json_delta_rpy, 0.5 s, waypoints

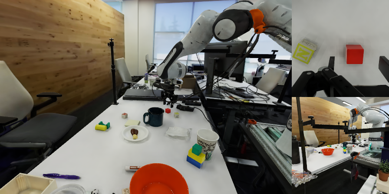R 542 -402 60, 0 1 -100, 81 -59 -1, 70. Camera 446 580 460, 25 -91 -33, -96 -27 1

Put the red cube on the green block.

{"arm": {"position": {"x": -0.7, "y": -3.3, "z": -43.6}, "rotation": {"roll": -0.2, "pitch": 0.2, "yaw": -1.4}}}
